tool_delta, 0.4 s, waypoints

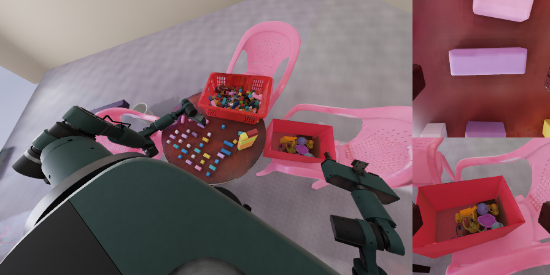R 463 541 105, 38 53 76, 89 0 -45, 86. L -177 769 472, 8 99 12, 84 0 -55, 84. Base. Head 33 69. Camera 825, -15 90 40, 99 16 0

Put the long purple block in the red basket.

R500500500500500500500 L498502532500501497501 B500500500
